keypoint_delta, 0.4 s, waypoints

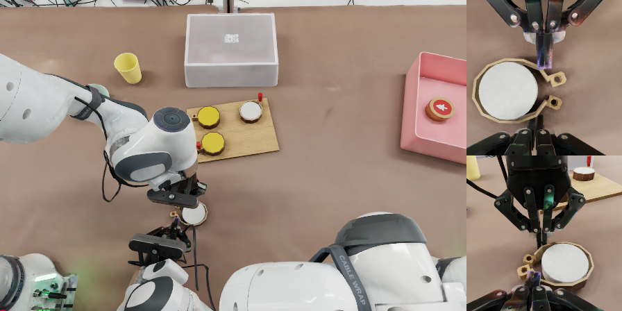R -163 834 131, 12 59 80, 99 2 -16, 0. L -144 850 211, -4 97 -23, -99 0 17, 0. Camera 867, 0 93 37, 100 0 0

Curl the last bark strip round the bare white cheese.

R503510521497504497506503496 L488498480495498493504498492
